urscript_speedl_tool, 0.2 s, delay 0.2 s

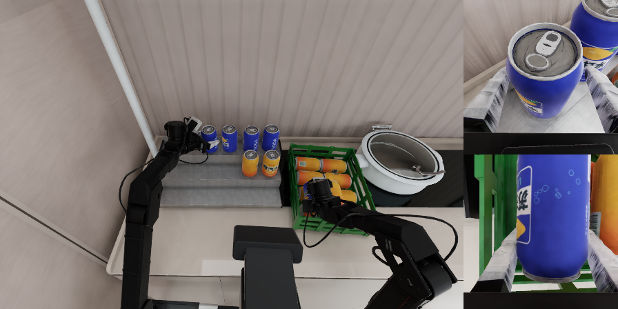R 317 736 402, 15 78 60, 99 -13 -8, 66. L -98 603 636, 61 33 72, 76 1 -65, 81. Camera 843, 0 75 67, 100 1 0

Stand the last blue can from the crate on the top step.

speedl(in_tool([0.085, -0.165, -0.106, 0.87, -0.01, 1.01]), a=5) # right
rq_move(191) # right
speedl(in_tool([0.029, 0.125, -0.140, -0.37, 0.35, 0.76]), a=5) # left
rq_move(28) # left
